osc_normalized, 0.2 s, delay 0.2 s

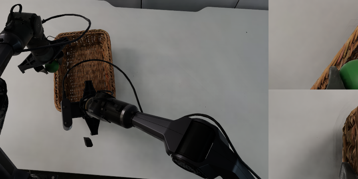R 254 186 77, 23 36 -91, 93 19 31, 13. L 367 304 147, -2 1 -100, 67 -75 -2, 43. Camera 8 10 930, 35 3 -93, 8 -100 0

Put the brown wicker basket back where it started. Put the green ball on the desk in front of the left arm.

[0.088, -0.131, -0.001, 0.001, -0.003, -0.144, 1.00, -0.011, 0.036, -0.013, 0.000, 0.000, 0.000, 1.00]
